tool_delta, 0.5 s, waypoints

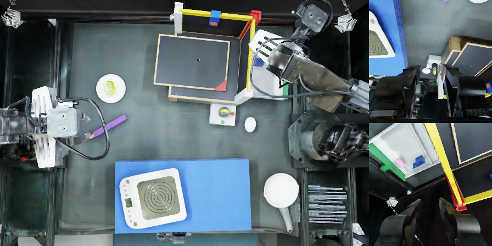R 246 622 244, 17 84 51, -86 -13 50, 30. L -210 554 32, 49 87 6, -12 0 99, 28. Camera 848, 2 100 8, 100 -2 0

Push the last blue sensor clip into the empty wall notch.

R521467560529519561501 L500500500500500500501
